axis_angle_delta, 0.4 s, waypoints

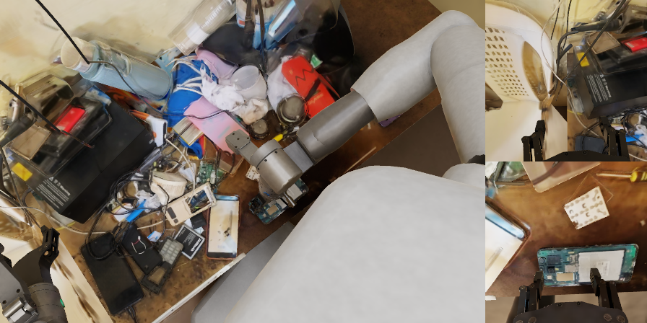R 218 -152 34, -1 0 -100, -19 -98 0, 61. L 463 224 235, 79 -11 -60, -15 -99 -1, 72. Camera 133 38 940, 20 -23 -95, -76 -65 0

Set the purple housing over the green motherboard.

right position: -3.1 -15.9 0.1; rotation: -0.42 -0.22 -0.88 0.6; gripper: 6.1
